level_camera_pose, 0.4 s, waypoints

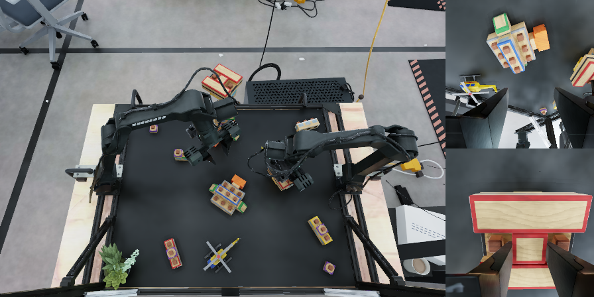R 237 936 330, 1 100 0, -50 0 87, 31. L -12 792 326, 29 89 -34, 80 -3 60, 45. Camera 1010, 0 91 41, 100 0 0
R559734332501600500450500587031 L497698332529589466580497560045

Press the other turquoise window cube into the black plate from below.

R559736332501600500451501587000
